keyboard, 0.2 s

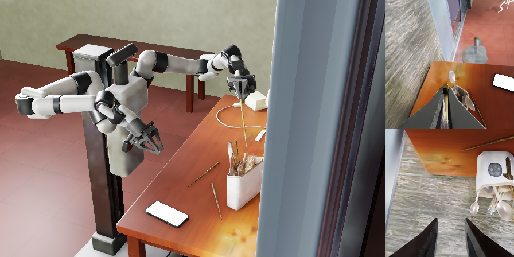R -120 880 1433, 70 63 -34, 39 7 92, 29. L 173 745 1549, -9 38 -92, -97 17 17, 5. Base. Camera 1133, 0 49 87, 100 0 0

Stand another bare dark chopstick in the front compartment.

L> a4 f34 s16 q1 j3 x5 B 0 0 -0.1
